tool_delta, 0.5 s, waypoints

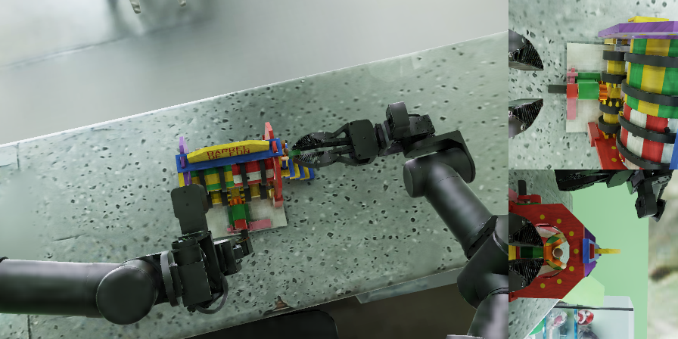R 89 902 333, -99 1 -17, -17 0 99, 13. L -41 915 145, 20 93 30, 95 -26 17, 33. Camera 1018, 0 95 31, 100 0 0

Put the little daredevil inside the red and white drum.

R497497513500500501487 L500500500500500500501
